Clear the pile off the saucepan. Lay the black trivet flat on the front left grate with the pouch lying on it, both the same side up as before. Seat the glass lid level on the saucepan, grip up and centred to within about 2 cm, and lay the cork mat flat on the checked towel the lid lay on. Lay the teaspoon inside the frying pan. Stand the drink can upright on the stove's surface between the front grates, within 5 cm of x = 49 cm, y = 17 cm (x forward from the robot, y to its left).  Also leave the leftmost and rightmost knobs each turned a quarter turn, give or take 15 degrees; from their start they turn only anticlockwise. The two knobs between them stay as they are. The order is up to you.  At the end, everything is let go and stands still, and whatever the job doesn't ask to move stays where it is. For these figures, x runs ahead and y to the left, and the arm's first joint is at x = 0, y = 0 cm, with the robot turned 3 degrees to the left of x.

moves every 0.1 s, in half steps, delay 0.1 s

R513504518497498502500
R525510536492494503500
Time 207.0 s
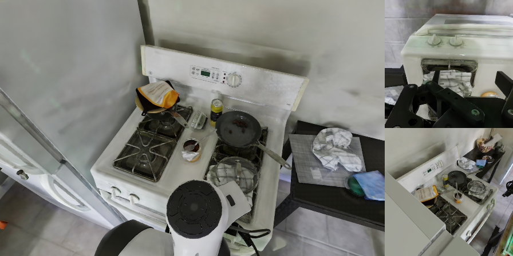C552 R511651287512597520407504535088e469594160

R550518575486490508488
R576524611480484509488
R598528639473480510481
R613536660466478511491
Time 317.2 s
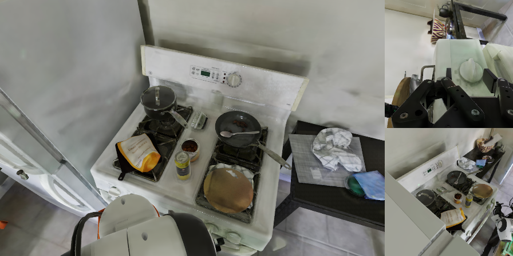C552 R527710283596517522488597480055e481582254

hold
hold
hold
hold
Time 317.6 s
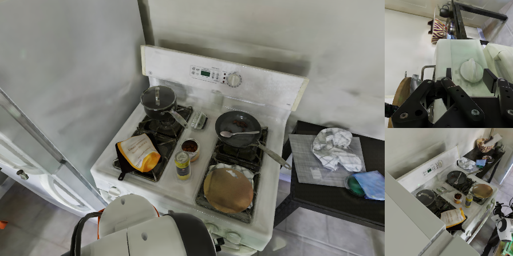C552 R527710283596516522488597480055e481582254

hold
hold
hold
hold
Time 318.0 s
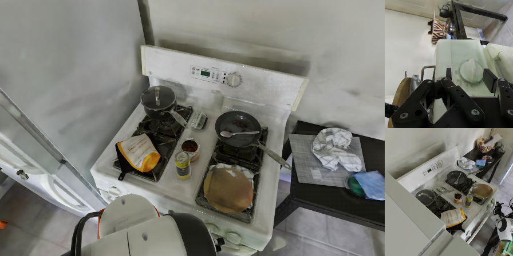C552 R527710283596516522488597480055e481582254

done
